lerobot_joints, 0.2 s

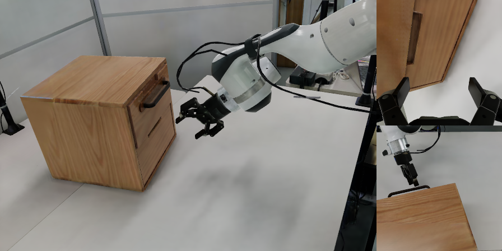R joints -4 10 2 -118 82 157 -21, 709 1 158, 70 37 -61, -45 -44 -78, 88. Camera 128 733 765, 52 -67 -53, -82 -56 -9
{"j1.pos": -3.7, "j2.pos": 9.9, "j3.pos": 1.8, "j4.pos": -118.1, "j5.pos": 82.4, "j6.pos": 157.0, "j7.pos": -21.4, "grip.pos": 100}

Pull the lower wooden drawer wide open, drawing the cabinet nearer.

{"j1.pos": -4.4, "j2.pos": 14.2, "j3.pos": 3.2, "j4.pos": -114.5, "j5.pos": 100.9, "j6.pos": 158.4, "j7.pos": -34.2, "grip.pos": 100}
